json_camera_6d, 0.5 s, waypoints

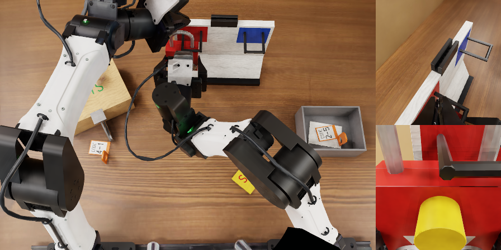R -13 -160 886, 7 -86 50, 100 6 -4, 76. L -8 -220 762, 79 -22 57, 45 84 -30, 0. Camera 910, -1 -33 -94
{"right": {"position": [-0.013, -0.160, 0.886], "rotation": [-0.006, -0.502, -0.865, 0.998, 0.057, -0.040], "gripper": 0.076}, "left": {"position": [-0.008, -0.220, 0.762], "rotation": [0.416, -0.488, -0.767, 0.447, 0.845, -0.295], "gripper": 0.000}}

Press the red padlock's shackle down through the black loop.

{"right": {"position": [-0.009, -0.150, 0.904], "rotation": [-0.027, -0.501, -0.865, 0.998, 0.036, -0.052], "gripper": 0.060}, "left": {"position": [-0.008, -0.220, 0.761], "rotation": [0.415, -0.490, -0.766, 0.450, 0.843, -0.295], "gripper": 0.000}}
